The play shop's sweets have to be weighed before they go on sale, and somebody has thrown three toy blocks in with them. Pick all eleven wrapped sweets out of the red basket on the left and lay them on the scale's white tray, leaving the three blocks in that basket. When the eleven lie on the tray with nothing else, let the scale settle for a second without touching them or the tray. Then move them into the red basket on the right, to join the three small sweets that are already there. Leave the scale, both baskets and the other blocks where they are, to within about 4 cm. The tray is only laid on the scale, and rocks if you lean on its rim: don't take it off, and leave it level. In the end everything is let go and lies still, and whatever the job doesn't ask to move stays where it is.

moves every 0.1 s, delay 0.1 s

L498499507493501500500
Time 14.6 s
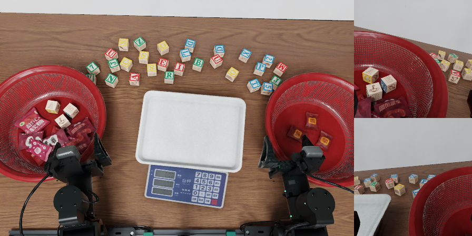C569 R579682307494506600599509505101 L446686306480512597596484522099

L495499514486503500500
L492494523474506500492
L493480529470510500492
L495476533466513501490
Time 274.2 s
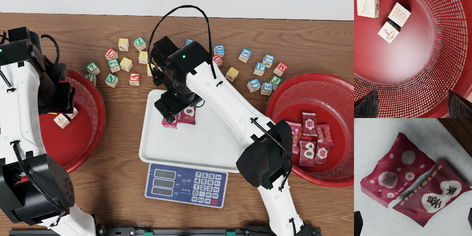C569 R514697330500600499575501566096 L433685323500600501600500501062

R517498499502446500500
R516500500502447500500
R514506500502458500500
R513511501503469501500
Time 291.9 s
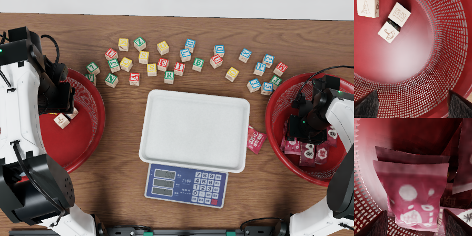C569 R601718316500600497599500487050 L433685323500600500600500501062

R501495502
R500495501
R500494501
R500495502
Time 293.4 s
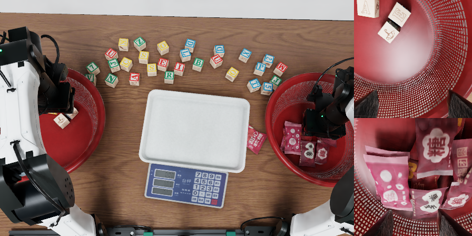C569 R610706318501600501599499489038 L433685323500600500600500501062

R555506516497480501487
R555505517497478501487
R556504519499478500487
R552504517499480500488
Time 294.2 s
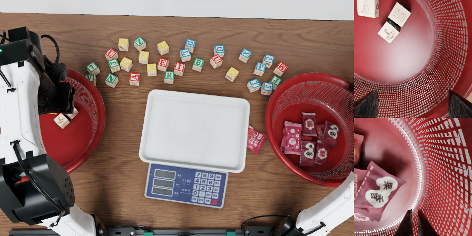C569 R644705326500600501598499517006 L433685323500600500600500501062

R517506507499495500500
R519507506498497501500
R521508506
R522509507
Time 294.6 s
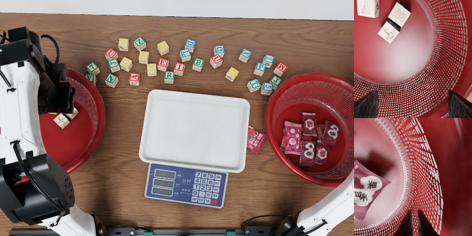C569 R650704328501600501598499522006 L433685323500600500600500501062

R522510507
R520509507
R520510506
R514511504
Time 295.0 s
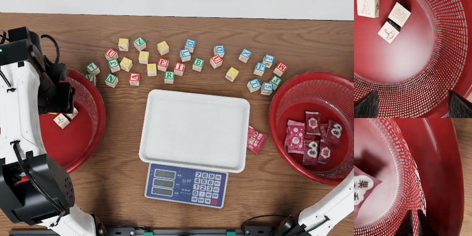C569 R655704330500600501597500523006 L433685323500600500600500501062

R508511502
R504511501
R504510501
R503510501
R504510501
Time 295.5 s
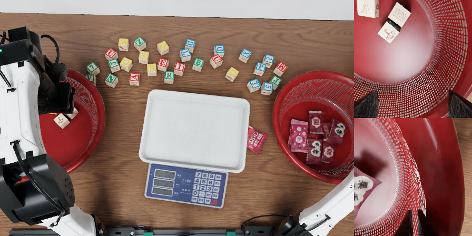C569 R657704330500600501597500523006 L433685323500600500600500501062

R503509500
R502507500
R501503500
hold
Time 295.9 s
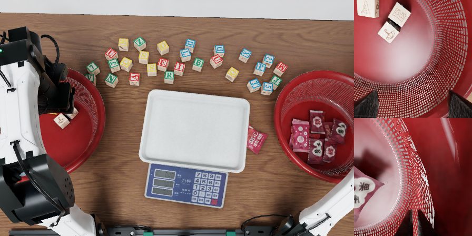C569 R658707330498600499597502523006 L433685323500600500600500501062

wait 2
R494494498
R487488497
R472469495500502499500
R457450493500504499500
R436444492503507498500
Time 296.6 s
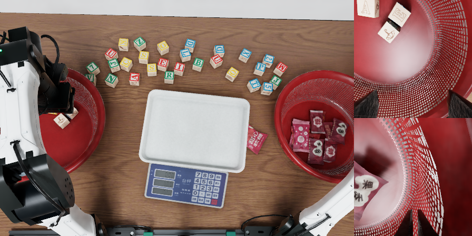C569 R655706328497600497598504522006 L433685323500600500600500501062

R420451492504508497500
R409470486503510499500
R408486485502513499500
R408494482501515500500
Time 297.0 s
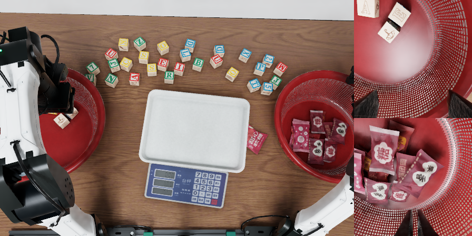C569 R631693325500600498598500518006 L433685323500600500600500501062

R409495480501516500500
R410494480502517500500
R411494479502518500500
R412495478502518501500
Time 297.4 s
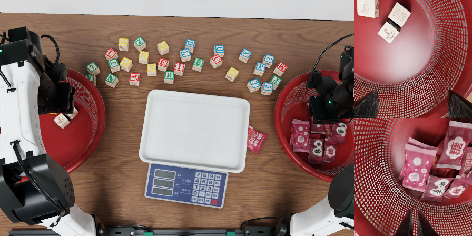C569 R602692320501600497600499509006 L433685323500600500600500501062

R413497478502518501500
R426510480502517501500
R437522481502517501500
R463532483500514502500
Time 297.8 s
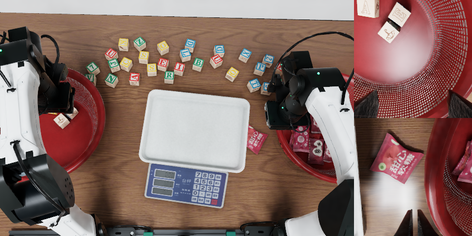C569 R575694317502600499600498500006 L433685323500600500600500501062

R481535485500511502500
R492527487500507501500
R495519487499504501500
R491510490
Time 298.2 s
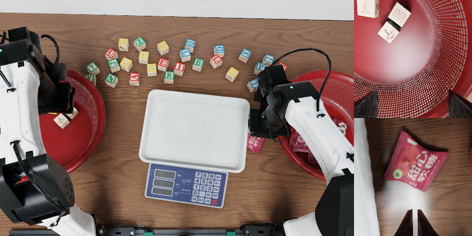C569 R569704315501600500600499490006 L433685323500600500600500501062

R486505492
R482503492
R480503493
R480503495
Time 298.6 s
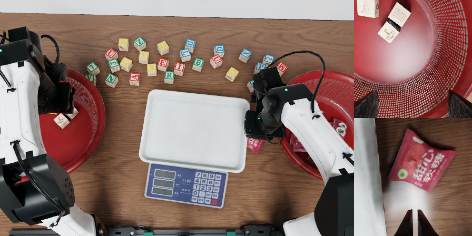C569 R566705314501600500599499490006 L433685323500600500600500501062

R481502496
R486500498
R489498499
R491497500
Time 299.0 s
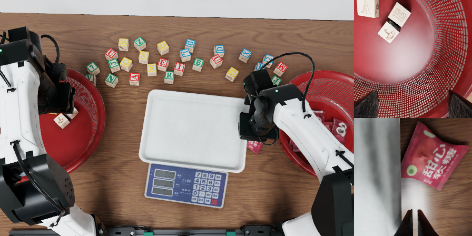C569 R563706313502600498599498489006 L433685323500600500600500501062

R491497499
R491497499
R491497499
R493497500
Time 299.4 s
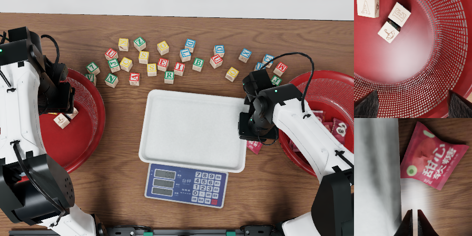C569 R563706313503600499599497489006 L433685323500600500600500501062

R495497500
R496498500
R497498500
R498498500
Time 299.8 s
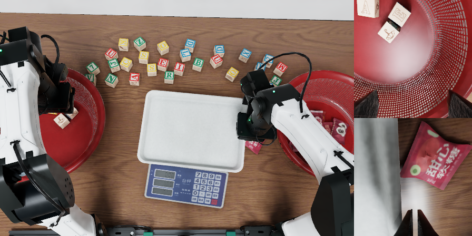C569 R562706313502600499599498489006 L433685323500600500600500501062

R499498499
R499498500
R500498500
hold
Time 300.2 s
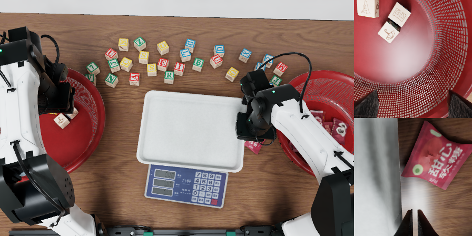C569 R561706313501600499599499489006 L433685323500600500600500501062

hold
hold
hold
hold
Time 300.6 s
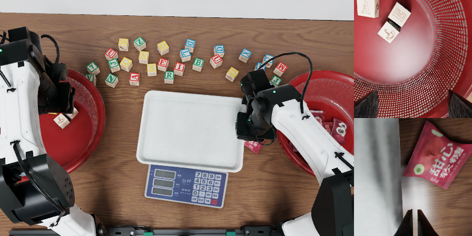C569 R561706313500600499599500489006 L433685323500600500600500501062

hold
R507499495
R512498490
R519497475501499500500
R526500460500498500500
R524504452510491503500
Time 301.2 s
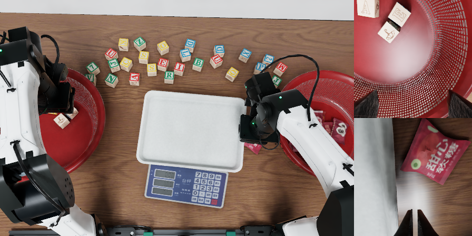C569 R563703310499600503599501490006 L433685323500600500600500501062

R517507452521483506500
R509517457526477508500
R504528464527475509500
R500540475523475507500
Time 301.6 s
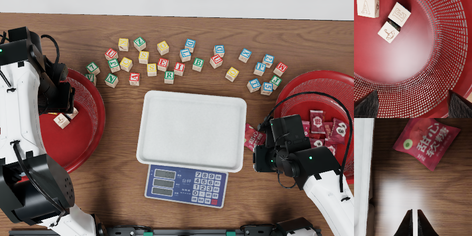C569 R568703298488594533599510506006 L433685323500600500600500501062

R497546481520476506500
R495538486512481504500
R494532485504485502500
R492526494501491503500
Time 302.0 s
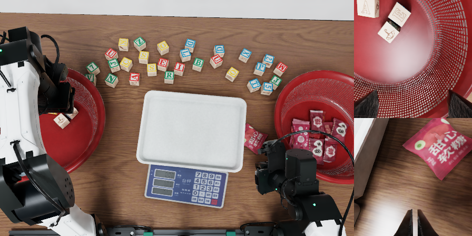C569 R568713294474580554595512528006 L433685323500600500600500501062

R492526500500496505500
R492526502498501507500
R491527502495503509500
R491524504495505511500
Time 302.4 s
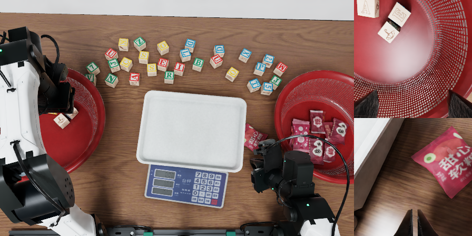C569 R565715299467573561593513534006 L433685323500600500600500501062

R491524504494506512500
R493523502494506512500
R494521502494505512500
R497520503495504512500
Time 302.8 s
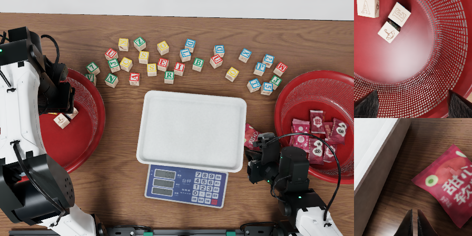C569 R563717306463565566593522531006 L433685323500600500600500501062

R498520503496504511500
R500519502495504510500
R501518501495504510500
R502516503496504509500
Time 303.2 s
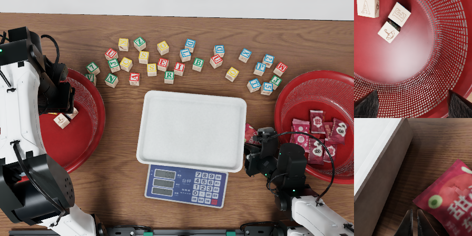C569 R561718312458557570591529531006 L433685323500600500600500501062

R502517502495504509500
R502518500495503508500
R502516500495503508500
R502517498494503506500
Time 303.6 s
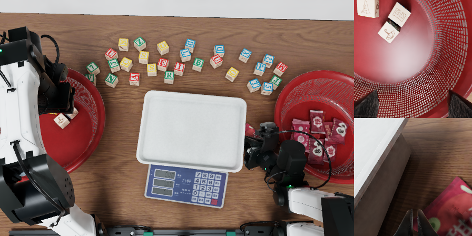C569 R561718317455550574589535530006 L433685323500600500600500501062

R502516497494503505500
R503516496495503504500
R503518495495502503500
R503521492493502502500
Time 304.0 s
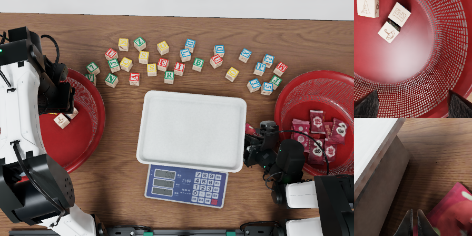C569 R560719320454547575588538530006 L433685323500600500600500501062

R504522491493502502500
R504519491494502501500
R504519489493502501500
R504516489493501501500
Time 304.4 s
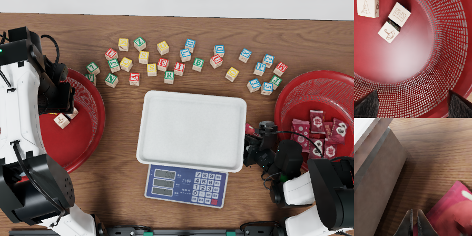C569 R560721320454547575587539530006 L433685323500600500600500501062

R504515489493501501500
R504514489494501501500
R504514489494502501500
R504514489494502500500
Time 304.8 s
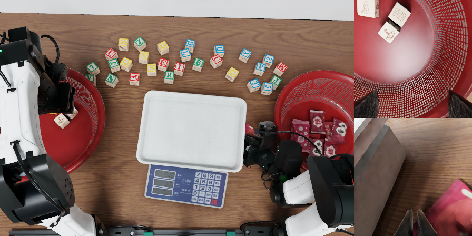C569 R560722320454547575587539529006 L433685323500600500600500501062

R503511491495501500500
R502506495497501500500
R502505496497501500500
R502505497
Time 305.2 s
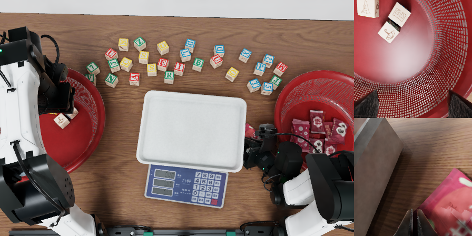C569 R561724318454549574587540528006 L433685323500600500600500501062

R502505497
R501504497
R501504497
R501504497
R501503498
R500502498
R500502498
R500503498
R501503499
R501504496
R500504494497500499500
R500504490496499497500
R501501488496499496500
R501502485496498494500
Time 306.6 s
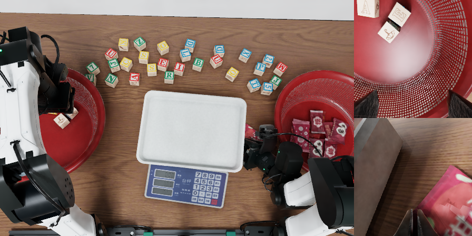C569 R561724317454551573587541527006 L433685323500600500600500501062

R501502482496497492500
R501502481496497491500
R502499485499497490500
R500497485500495489500
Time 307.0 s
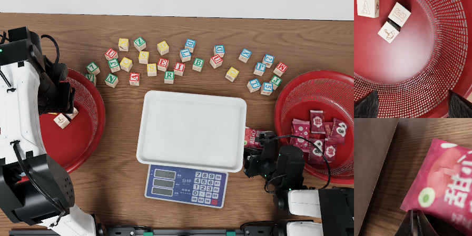C569 R562726310456560566589540523005 L433685323500600500600500501062

R500497484499494488500
R500497484499493488500
R501497485500493488500
R503496486500492487500
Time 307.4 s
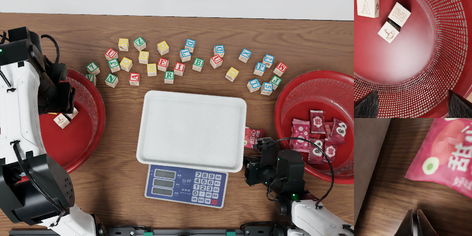C569 R562726303459568561591534523005 L433685323500600500600500501062

R505496486500492486500
R509495487501491485500
R511495487501490484500
R513494487501490484500
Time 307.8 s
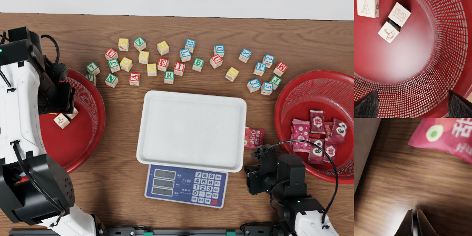C569 R564726295463576553593525527005 L433685323500600500600500501062

R515494487500491484500
R516495487499493485500
R516495487499495485500
R517495488498497486500
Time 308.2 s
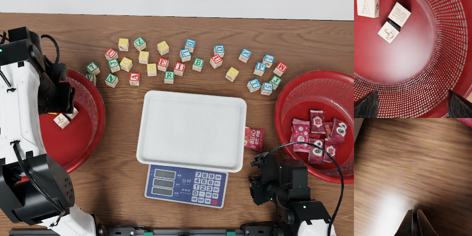C569 R567726287469584545593516533005 L433685323500600500600500501062

R517495488498498486500
R516495490497500487500
R515495491498501488500
R514495493498502490500
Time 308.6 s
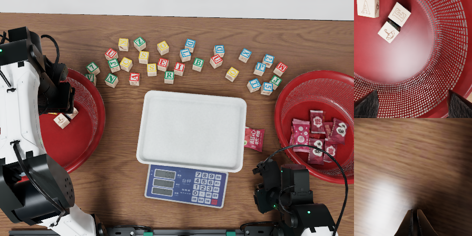C569 R571727280478590537594510531005 L433685323500600500600500501062

R510495499501501492500
R507495504502501495500
R505495506503500496500
R505495506503500496500
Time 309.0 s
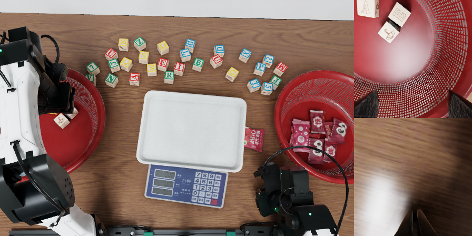C569 R573727278482592534595507530005 L433685323500600500600500501062

R505495506503500496500
R505495506503500496500
R505495506503500496500
R505495506503500496500
R505495506503500496500
R505495506503500496500
R505495506503500496500
R505495506503500496500
R505495506503500496500
R504491512505502497505
R503488519508504499505
R501486530512508502515
R499485539516510504513
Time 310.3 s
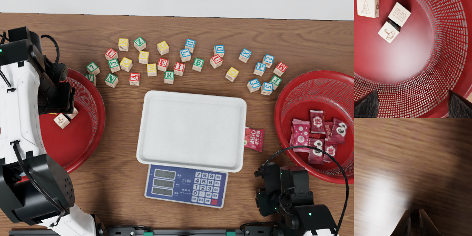C569 R573727279483592535596507528013 L433685323500600500600500501062

R496486543519511507519
R495489539518510509513
R495491529513508508506
R496491525511507507511
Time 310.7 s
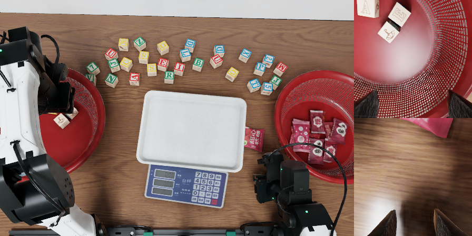C569 R573725290483584552598508518034 L433685323500600500600500501062

R496489525512506506511
R496488525512505505506
R497489519509503503500
R498489517508503502508
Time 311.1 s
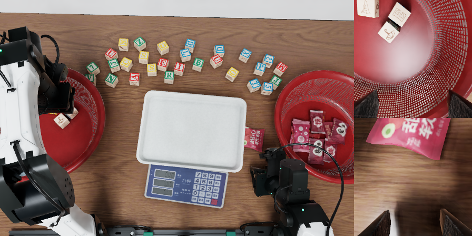C569 R573725295483579559599512511045 L433685323500600500600500501062

R498488519509503501508
R497487520509503501500
R497488517508502501500
R497488517508502500505
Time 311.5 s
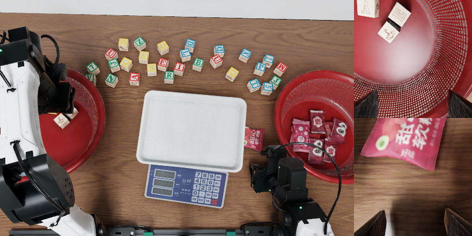C569 R573725298486577562599513507053 L433685323500600500600500501062

R496487519509502500505
R496487517508501500500
R497488513507501500500
R496487512507500501500
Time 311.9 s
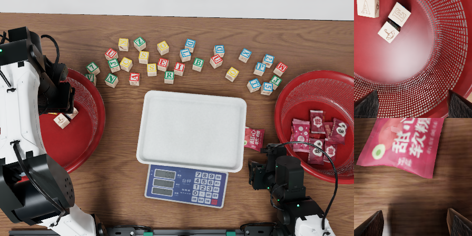C569 R573726299488576564599512504058 L433685323500600500600500501062

R495486512507499501500
R495486512507498501500
R495486512507498501500
R496487510506498500500
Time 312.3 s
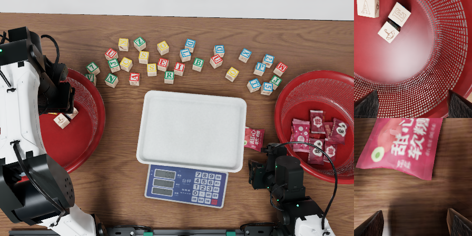C569 R573725300488575565599512503058 L433685323500600500600500501062

R497490508504498500500
R498491507503499500500
R498492506
R498492506
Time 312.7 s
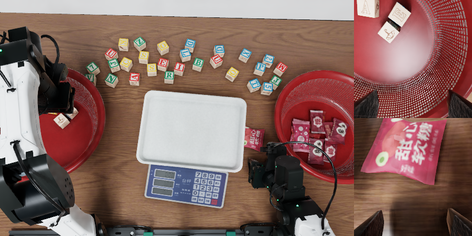C569 R573724301488574566599513504058 L433685323500600500600500501062

R499493506
R500495504
R500497502
hold
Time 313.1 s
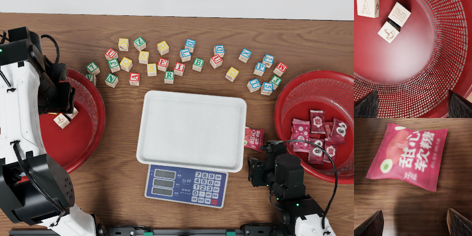C569 R572723302487573568599513505058 L433685323500600500600500501062

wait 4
R500503502501502499500
R499505504501503499500
R499507505501505499500
R501513501499507499500
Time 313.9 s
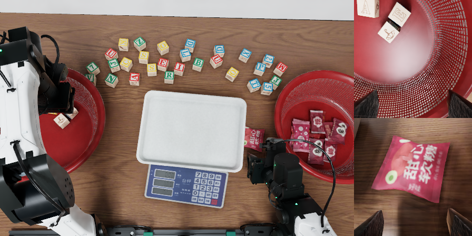C569 R571721305488569571599511506058 L433685323500600500600500501062

R502512498498506500500
R504513497498506500500
R504513498498506500500
R504514499498506499500
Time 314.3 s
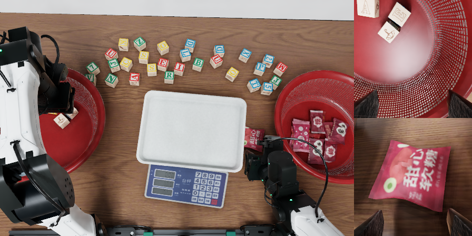C569 R571722307491568573599510502058 L433685323500600500600500501062

R504514496497505499500
R505512498499505499500
R504509500501505499500
R505511499500505499500
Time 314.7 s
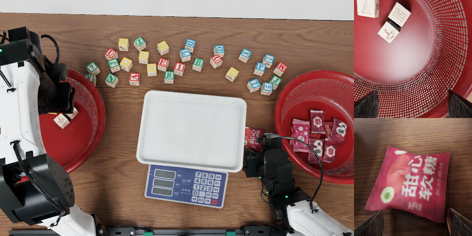C569 R571723310494567574600509500058 L433685323500600500600500501062

R506511497499506499494
R506510497500506499494
R505508497500506499500
R507509497500507499500
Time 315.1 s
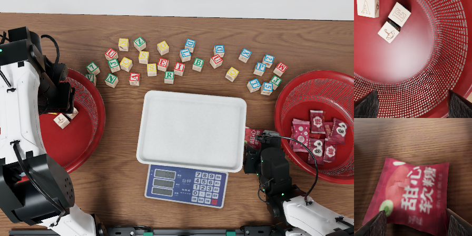C569 R571723313498564577600508497052 L433685323500600500600500501062

R508508498501507499500
R508507499502508499500
R508508498501507499500
R508509498501506498500
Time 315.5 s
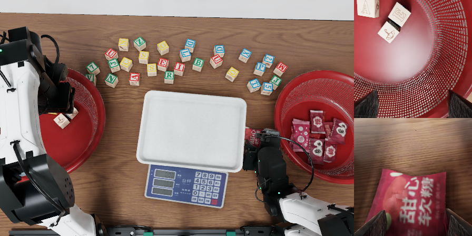C569 R571722315502559580599507492052 L433685323500600500600500501062

R508509499502506498500
R507510499501505497500
R507511495499505498500
R507509496500504498500
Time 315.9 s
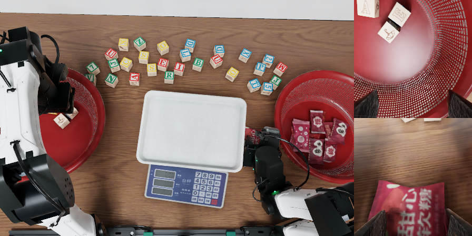C569 R572723318506555583599505489052 L433685323500600500600500501062

R505506500503502499500
R505509500502501499500
R506512497500500497500
R506512497500500497500
